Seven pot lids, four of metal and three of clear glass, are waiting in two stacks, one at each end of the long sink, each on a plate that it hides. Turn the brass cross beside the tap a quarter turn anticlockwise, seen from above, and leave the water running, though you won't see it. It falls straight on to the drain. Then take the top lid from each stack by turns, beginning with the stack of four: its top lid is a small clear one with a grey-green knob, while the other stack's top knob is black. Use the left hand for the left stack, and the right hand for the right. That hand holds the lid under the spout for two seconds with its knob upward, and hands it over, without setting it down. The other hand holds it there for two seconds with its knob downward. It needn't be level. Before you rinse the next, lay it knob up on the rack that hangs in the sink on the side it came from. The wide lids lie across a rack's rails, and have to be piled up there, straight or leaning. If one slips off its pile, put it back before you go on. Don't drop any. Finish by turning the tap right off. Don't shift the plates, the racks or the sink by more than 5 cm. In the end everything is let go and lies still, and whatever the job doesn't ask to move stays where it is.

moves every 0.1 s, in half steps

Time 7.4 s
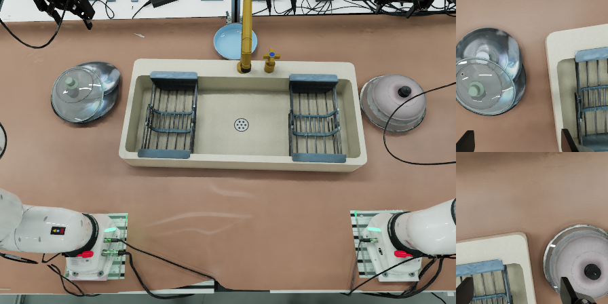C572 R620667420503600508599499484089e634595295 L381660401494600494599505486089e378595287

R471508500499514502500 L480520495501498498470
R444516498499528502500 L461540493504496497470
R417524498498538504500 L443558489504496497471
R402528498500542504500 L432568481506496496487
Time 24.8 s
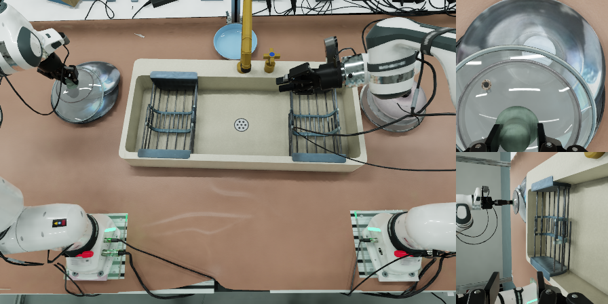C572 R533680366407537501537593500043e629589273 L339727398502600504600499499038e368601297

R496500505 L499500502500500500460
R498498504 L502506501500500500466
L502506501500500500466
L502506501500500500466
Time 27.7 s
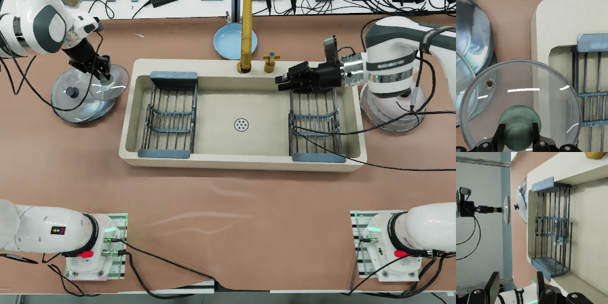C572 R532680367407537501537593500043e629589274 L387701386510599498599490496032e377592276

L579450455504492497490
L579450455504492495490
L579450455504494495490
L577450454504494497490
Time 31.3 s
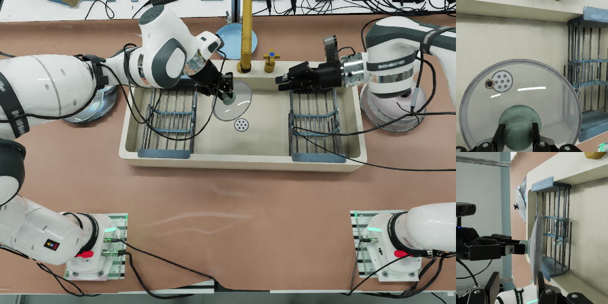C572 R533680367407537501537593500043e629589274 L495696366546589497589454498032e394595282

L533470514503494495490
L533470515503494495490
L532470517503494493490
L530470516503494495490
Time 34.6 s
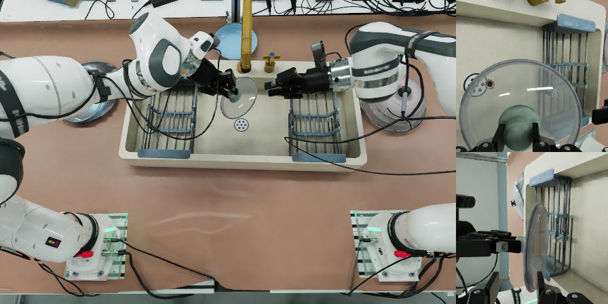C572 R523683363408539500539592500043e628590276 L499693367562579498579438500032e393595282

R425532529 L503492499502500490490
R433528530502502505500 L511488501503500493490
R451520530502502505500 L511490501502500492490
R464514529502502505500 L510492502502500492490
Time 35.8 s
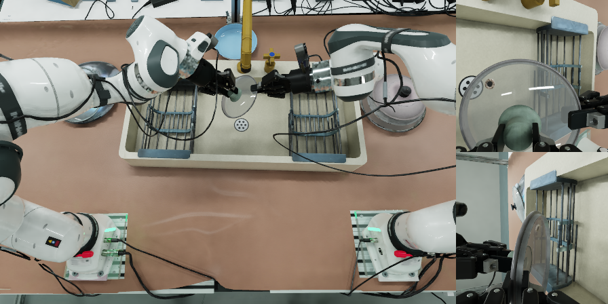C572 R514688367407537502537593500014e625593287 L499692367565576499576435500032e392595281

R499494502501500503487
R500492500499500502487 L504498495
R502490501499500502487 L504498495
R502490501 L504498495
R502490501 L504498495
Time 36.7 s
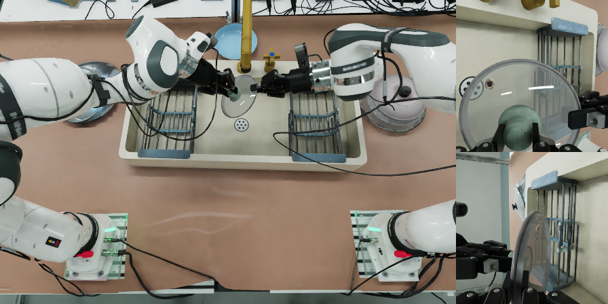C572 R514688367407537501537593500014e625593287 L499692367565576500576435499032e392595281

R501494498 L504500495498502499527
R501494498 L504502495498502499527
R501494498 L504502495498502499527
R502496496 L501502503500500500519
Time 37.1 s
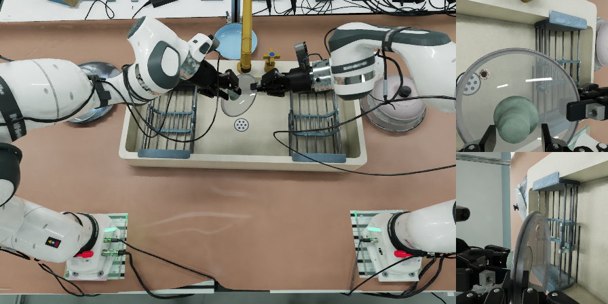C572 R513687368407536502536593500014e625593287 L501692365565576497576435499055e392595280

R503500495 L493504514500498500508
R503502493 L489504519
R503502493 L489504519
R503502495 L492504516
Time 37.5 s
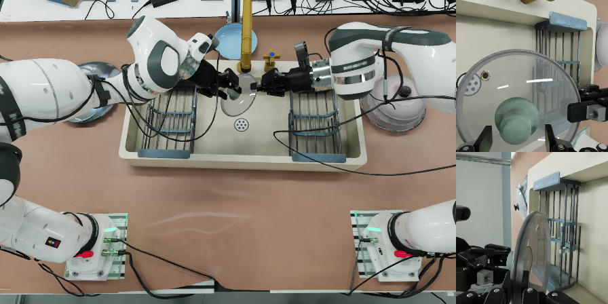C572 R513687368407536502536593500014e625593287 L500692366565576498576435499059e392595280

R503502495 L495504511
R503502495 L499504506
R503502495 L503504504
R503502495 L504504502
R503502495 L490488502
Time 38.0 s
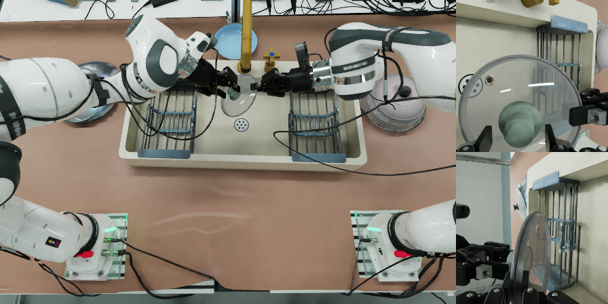C572 R514687368407536502536593500014e625593287 L499692367565576499576435500059e392595280

R503500495 L475470501
R502500496 L460454501
L448440498
R521486488501494494490 L439434493
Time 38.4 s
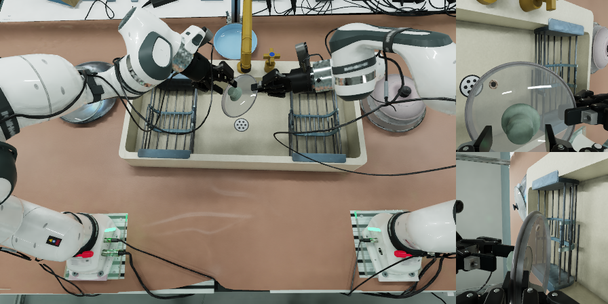C572 R514687367407537501537593500014e626592285 L496687369566575498575434500059e391594279

R542470478502488487490 L437432488
R562456467502480481490 L434434484
R575446463502478477490 L433440484502500505500
R581442461503478475490 L444462482501498507500
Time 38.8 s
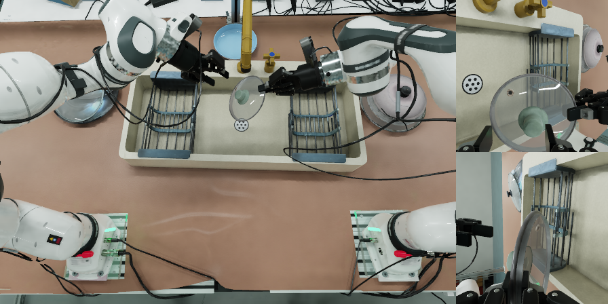C572 R521681362411544492544590504014e627590278 L490676369567574498574433500059e388592274

R580446456506476474490 L456484481503498508500
R575448454507474472490 L467500480500498509500
R571450452507472470490 L474510479500498509500
R562450452509470467490 L476512480500498509500
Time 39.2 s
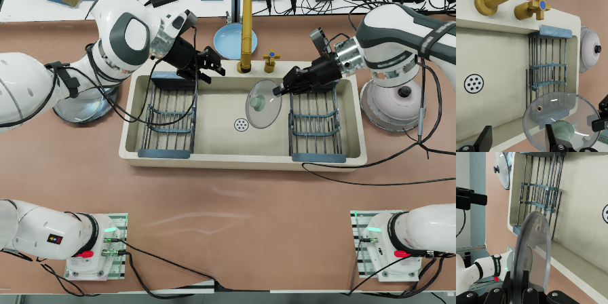C572 R531673354420556481555583513014e629588266 L488674369567574498574433499059e387591271

R557448454512468466490 L478510481500498509500
R543446456514466465490 L479506483501498507500
R531444462514464465490 L485500489
R518450466517464464490 L492496494
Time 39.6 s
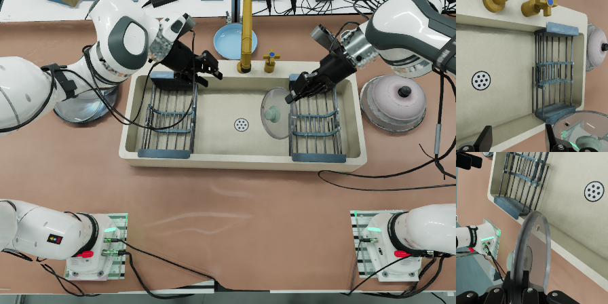C572 R538666343436571472566570528014e630588258 L485675367565576498576435499059e386591269

R504456469519464465490 L496498498
R487464472523462466490
R475468473524462467490 L503502504
R465474477526462468490 L504502506
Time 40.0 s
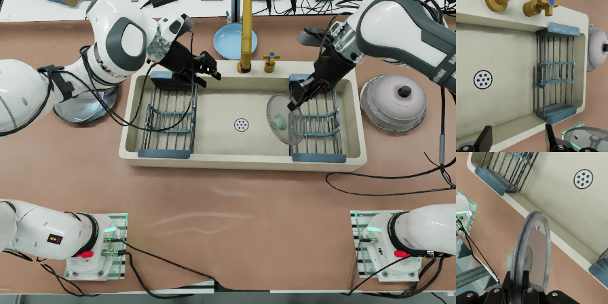C572 R538662336456584470570554547014e629589255 L484675366565576499576435499059e386591268

R457476479525462470490 L505502504
R448480484527462471490 L505502504
R441484490526460473490 L505502504
R430492498527460475490 L505502504
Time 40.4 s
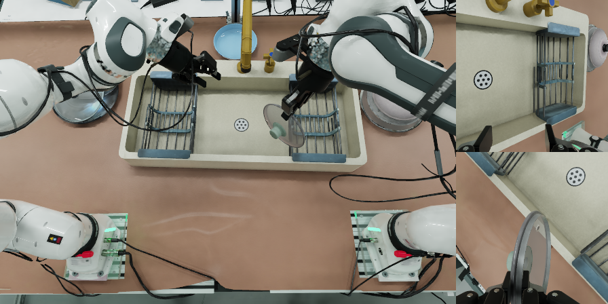C572 R533660328476595477568533566014e627589254 L484675366565576499576435500059e386591268

R421498503526460477490 L505502504
R412504509526460477490 L505502504
R405506515527460480490 L505502504
R398510520528460482490 L505502503
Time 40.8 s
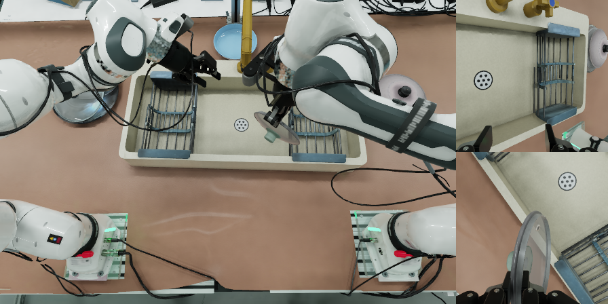C572 R526662324496600491558510581014e624589259 L484675367565576499576435500059e386591268

R391512524528460487490 L505500503
R390518528529460490490 L505500503
R388522531530460492490 L505498503
R391528535530462492490 L504496502
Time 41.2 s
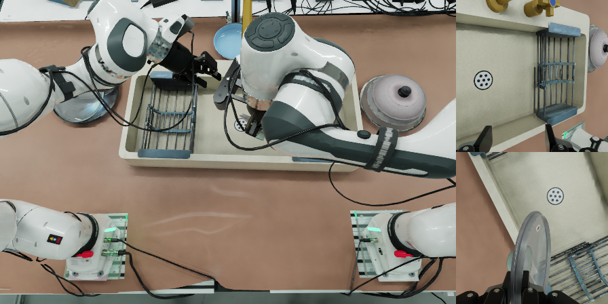C572 R516665325508599510542488590014e620590269 L485676367564576499576436500059e386591268

R393530535531462495490 L503496504
R397536540531462495490 L503496504
R403540542532460497490
R413544549534460498490
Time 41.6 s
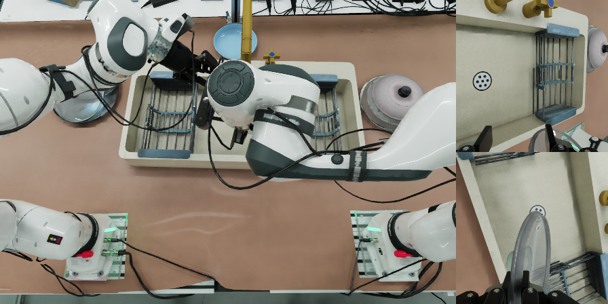C572 R507670329511595531524468591014e615593277 L485675367565576499576435499059e386591268

R421546551534460498490
R440550558536460499490
R453556562538460500490
R472558569539462501490
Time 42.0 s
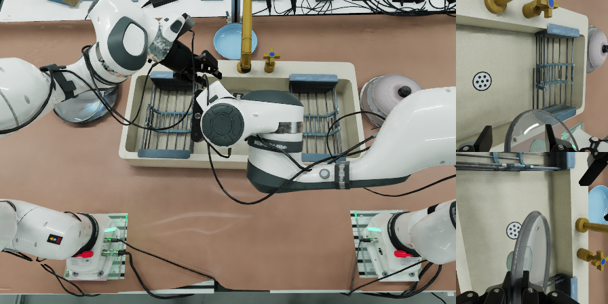C572 R502677336507586550508450586014e613594280 L485675367565576499576435500059e386591269

R487558574541462502490
R502550570539464503490
R513538561533468505490
R519522549527474504490
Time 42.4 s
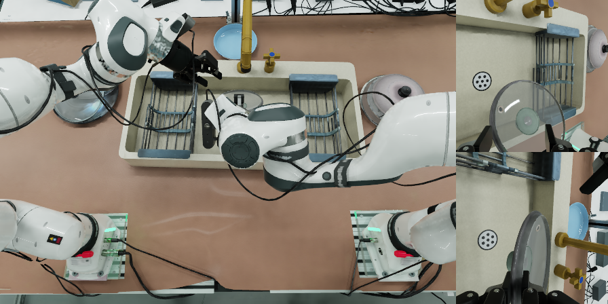C572 R504686346499576564497436576014e614594279 L485675367565576499576435500059e386591269

R513504533521480503490
R508496526516482503490
R501494521514484504490
R500496520512484503490
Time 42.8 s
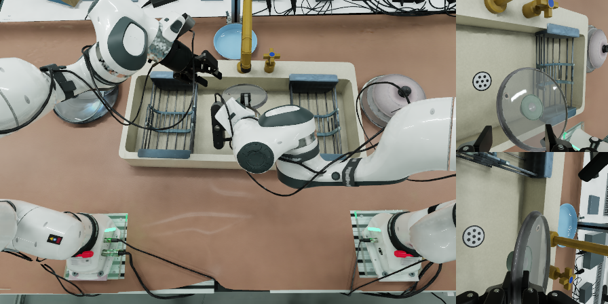C572 R508688350496572570493430571014e616592277 L485675367565576499576435500059e386591269

R498500519512484503490
R496500518509484504490
R495500515509486504490
R493498514509486504490
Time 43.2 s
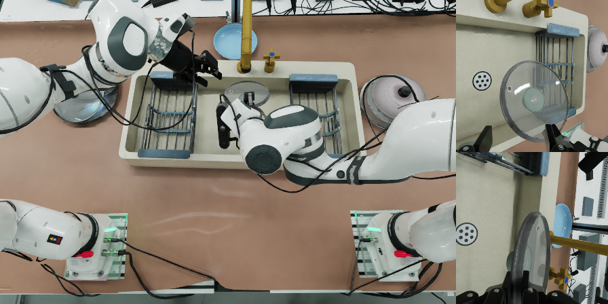C572 R510689353494569572492427568014e617592276 L485675367565576499576435500059e386591269

R493498514509486504490
R489496508507486503490
R485494504505488504490
R482492500503488504490
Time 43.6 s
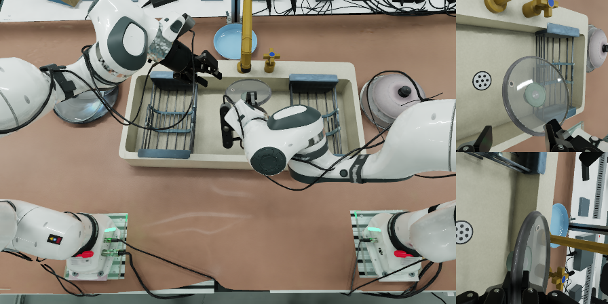C572 R512690354493567574491426567014e618592275 L485675367565576499576435500059e386591269

R480490500503488504490
R479492501503488504490
R479492501503490504490
R484494501502492501490
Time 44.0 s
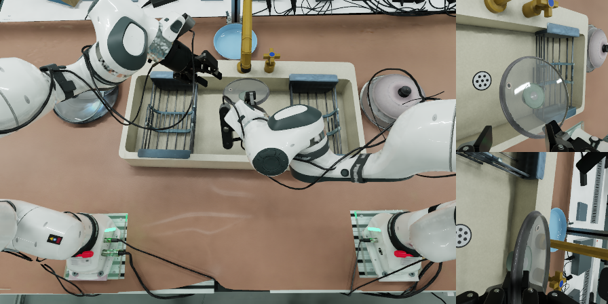C572 R510689354490566574490425566014e618591275 L485675367565576499576435500059e386591269

R491496500
R494498499
R496498500
hold
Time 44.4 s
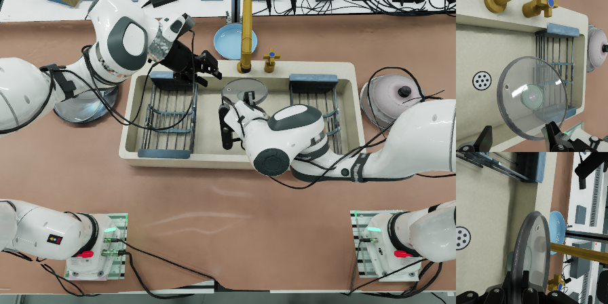C572 R509689354489566574489425565014e618591275 L485675367565576499576435499059e386591269

hold
hold
hold
hold
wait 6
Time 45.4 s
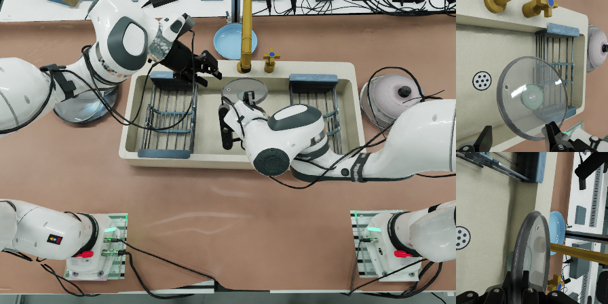C572 R509689354489566574489425565014e618591275 L485675367565576499576435499059e386591269

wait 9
R483492481489506499490
R465482461481512498490
R450470441472518498490
R437466428468522498490
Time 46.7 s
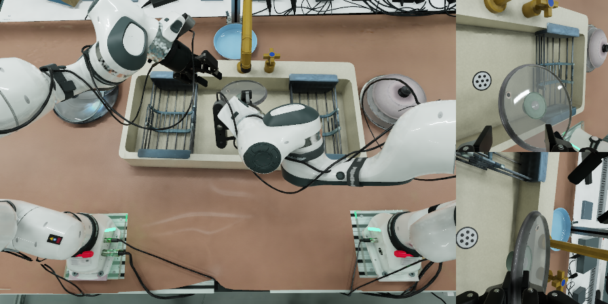C572 R507684350494571570493430571014e617592275 L485675367565576499576435499059e386591269

R437466422461524499490
R444470423454526498490
R457472431451528501490
R469472439450530503490
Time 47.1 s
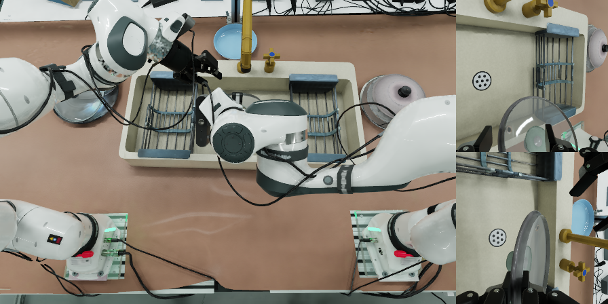C572 R501676338503583556503444583014e614593277 L485675367565576499576435499059e386591269

R485472447449532505490
R497470450451532506490
R510470456452532508490
R520468463453532511490
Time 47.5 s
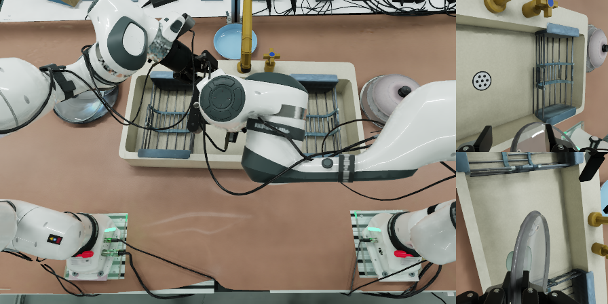C572 R502670331507594534520466592014e613594279 L485675367565576499576435499059e386591269

R534468474454532514490
R548466483456534513490
R562462490458534513490
R570462491462536515490
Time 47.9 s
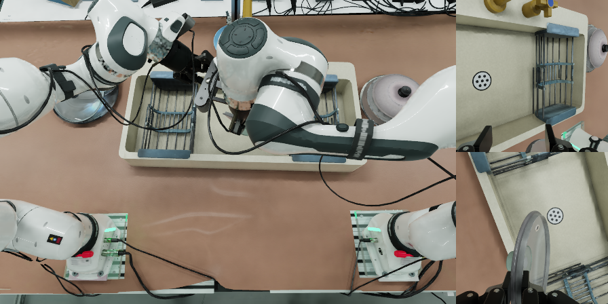C572 R507666328504600509536490593014e616593278 L485675367565576499576435499059e386591269

R576464498464536516490
R582472504467536518490
R589480509469538519490
R589486513468540520490
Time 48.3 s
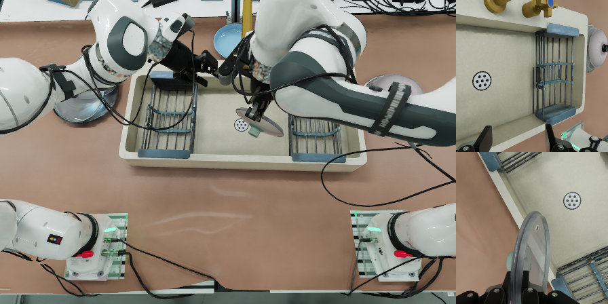C572 R517660328494599489551513585014e622590272 L485675367565576499576435499059e386591269

R589492518470540521490
R585496520471540524490
R579500524472540527490
R576504527472542527490
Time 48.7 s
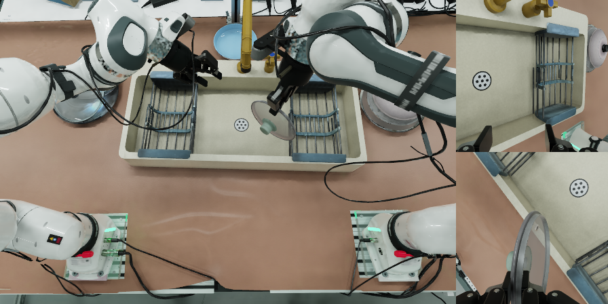C572 R527658332479595476563532571014e626589264 L485675367565576499576435499059e386591269

R568508530473542529490
R562512534473542529490
R551518537474542532490
R542524542477544534490
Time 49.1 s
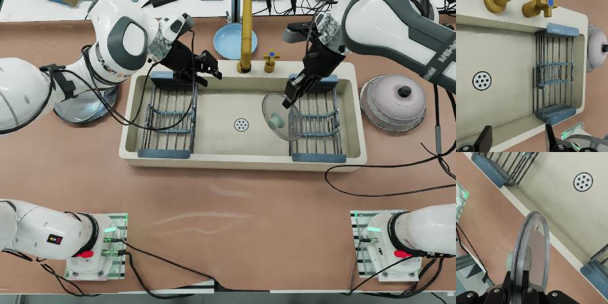C572 R535659338460586468568551553014e629588261 L485675367565576499576435499059e386591269

R529530547479544534490
R521536550481546535490
R508542553481546535490
R500546555483546536490
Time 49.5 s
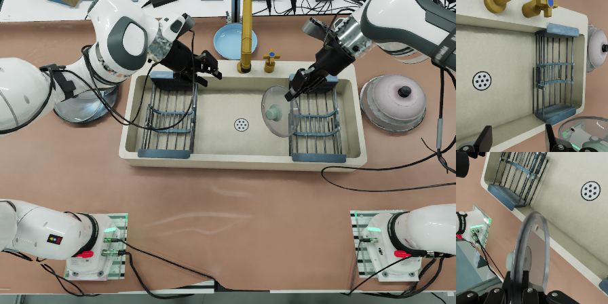C572 R536663345440574470566567534014e630588261 L485675367565576499576435499059e386591269

R486552558485546537490
R476558560485544537490
R465564561486542535490
R455570563486538533490
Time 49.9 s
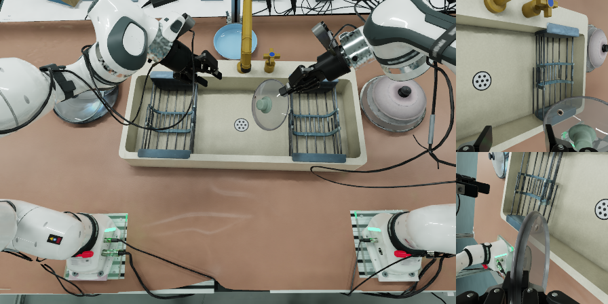C572 R533669353422559481557580519014e630588264 L485675367565576499576435499059e386591269

R447572561488536530490
R438574557487532527490
R453558540490524517490
R455554534491520515490
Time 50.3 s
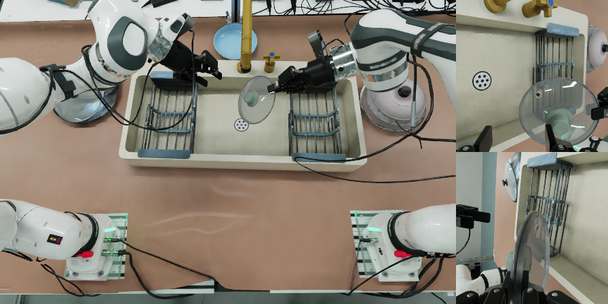C572 R525678359413548489547588510014e629589272 L485675367565576499576435499059e386591269

R458546533491520514490
R455540534493520514490
R465534528493516510490
R467532527494514508490
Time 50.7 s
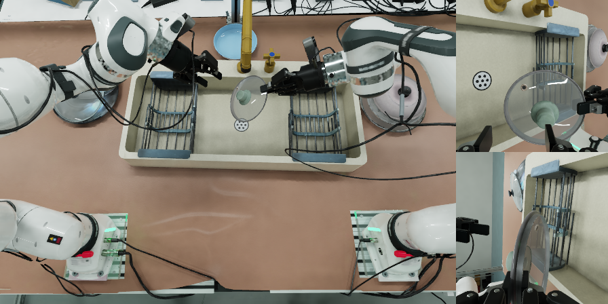C572 R520681362409542495542591506014e627590277 L485675367565576499576435499059e386591269

R472530527494512508490
R472528527495512506490
R473530525493512506490
R474530523494512504490
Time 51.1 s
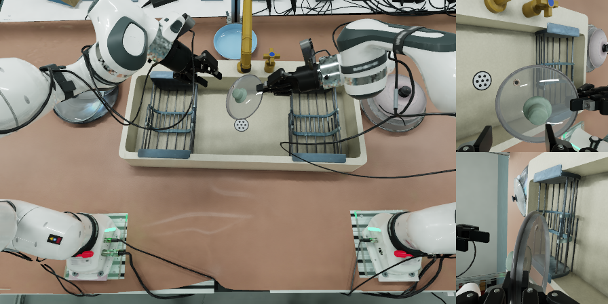C572 R517683364408539497539592505014e627591281 L485675367565576499576435499059e386591269

R475530521494510504490
R477530520494510504490
R479528521494510504490
R483526518494510504490
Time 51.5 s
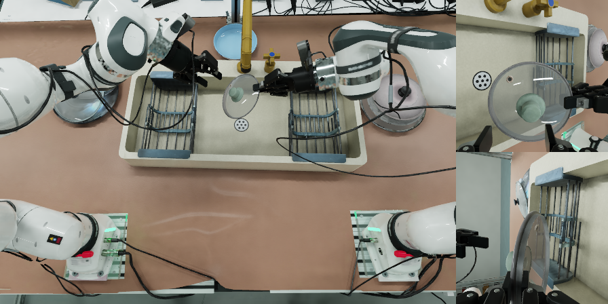C572 R515684365407537499537593504014e626592283 L485675367565576499576435499059e386591269

R489524515495508502490
R492520512493508501490
R492518512494506499490
R493518510494506499490
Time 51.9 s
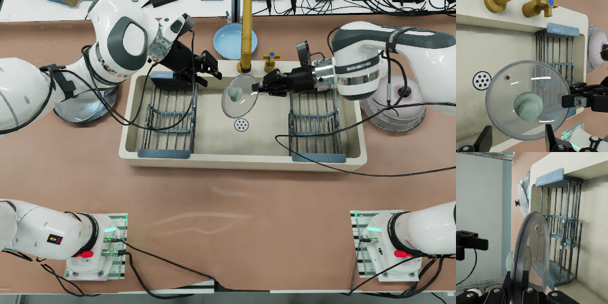C572 R515685366407536500536593504014e625592284 L485675367565576499576435499059e386591269

R493518510494506499490
R494518508494506499490
R497514507496504500490
R497506505
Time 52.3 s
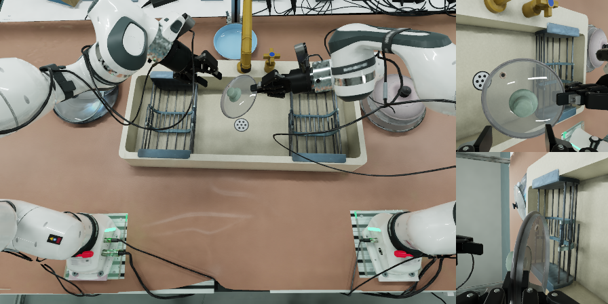C572 R514688367407537501537593501014e625593286 L485675367565576499576435499059e386591269

R500500504
R503496504
R504494502
R503496499
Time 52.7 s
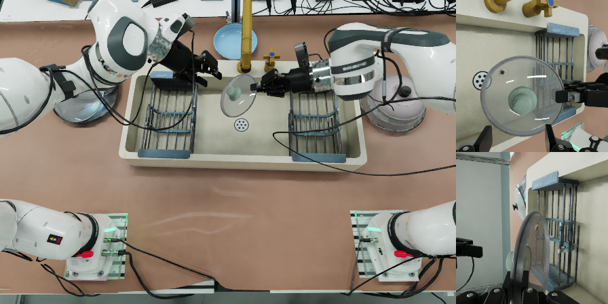C572 R513688368407537502537593500014e625593287 L485675367565576499576435499059e386591269

R502496496
R503498495
R503498495
R502498496
R504498497
R504498497
R504498497 L515518501
R502498496 L531534499499500502500
R502498496 L547550500
R502498496 L563562503
